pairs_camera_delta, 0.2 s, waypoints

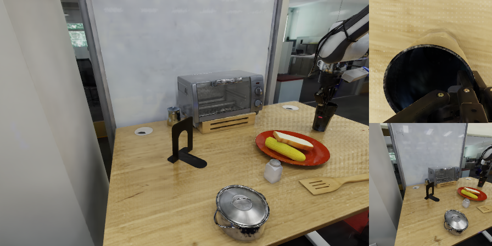R 620 -68 817, 10 89 45, -89 28 -37, 7. Camera 414, -3 -91 -42

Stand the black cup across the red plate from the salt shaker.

position x=+4 y=+2 z=-4 rotation rx=+0.3 ry=+0.1 rz=-0.9 grip=-7
